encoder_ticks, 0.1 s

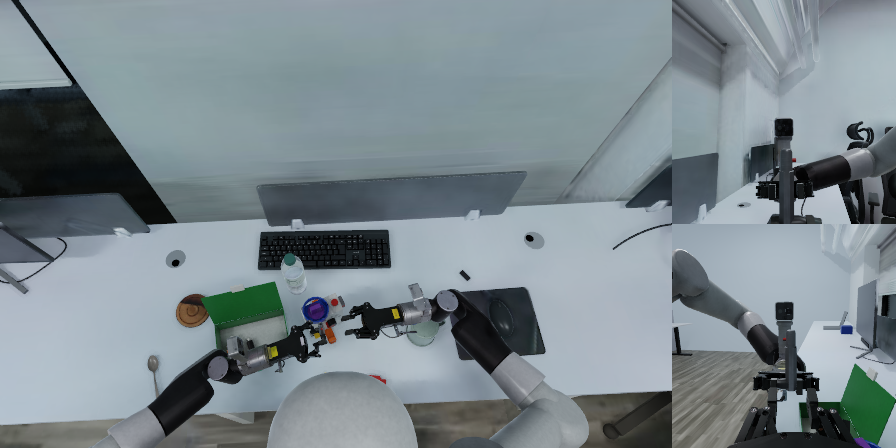R joints 37 50 -55 -91 71 -13 69, 336 -29 268, -19 96 22, 98 20 -3, 28. L joints -26 64 65 -110 -64 -34 -37, 315 47 251, 22 -94 27, -98 -21 4, 25. Camera 55 -5 1252, 50 0 -87, -4 -100 -2
2472,2617,1419,1017,2851,1899,2829,28,1748,2777,2785,802,1323,1656,1627,25

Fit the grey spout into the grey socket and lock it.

2478,2599,1413,995,2838,1910,2795,28,1748,2777,2785,802,1323,1656,1627,0
